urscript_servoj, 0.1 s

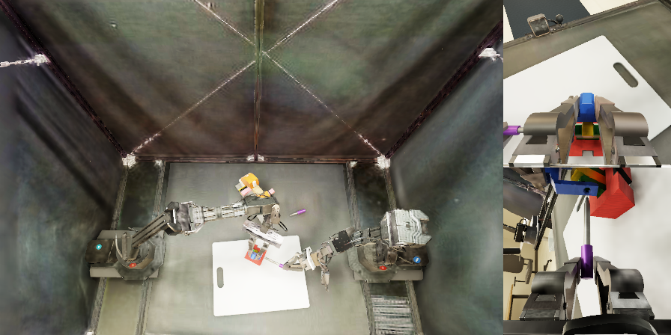R joints -5 3 69 149 51 80, -54 -113 74, -32 86 -39, 46 -22 -86, 13. L joints 12 42 -33 -36 107 -55, -22 8 129, -64 29 -71, 43 90 -1, 15. Camera -210 14 1247, 44 1 -90, 1 -100 0
servoj([-0.0955, 0.0553, 1.2011, 2.6052, 0.8971, 1.3888]) # right
rq_move(198) # right
servoj([0.2175, 0.7295, -0.5749, -0.6320, 1.8761, -0.9598]) # left
rq_move(186) # left

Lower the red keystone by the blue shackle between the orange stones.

rq_move(255) # right
servoj([0.2162, 0.7334, -0.5743, -0.6325, 1.8800, -0.9601]) # left
rq_move(255) # left
